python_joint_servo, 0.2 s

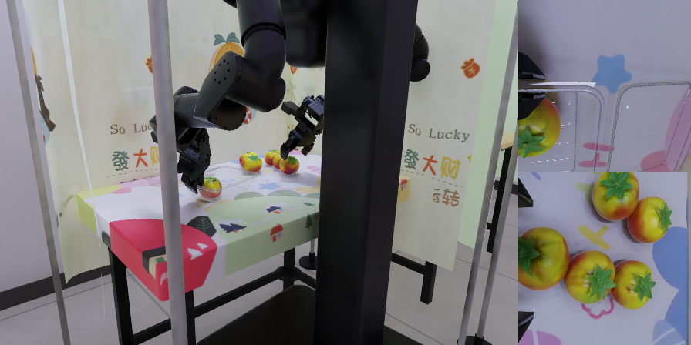R joints 27 -43 31 -124 -65 28 -56, 239 -198 65, 47 -4 -88, -7 -100 1, 98. L joints 36 22 9 -118 61 58 16, 245 227 47, 39 -32 -86, 14 -90 40, 12. Camera -656 837 404, 69 -67 -28, -69 -72 0
right.servo_j([0.474, -0.748, 0.533, -2.166, -1.142, 0.491, -0.971])
right.gripper.move(0.098)
left.servo_j([0.630, 0.384, 0.152, -2.057, 1.072, 1.013, 0.278])
left.gripper.move(0.012)

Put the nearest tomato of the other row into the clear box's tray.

right.servo_j([0.447, -0.727, 0.544, -2.118, -1.128, 0.493, -0.944])
left.gripper.move(0.005)
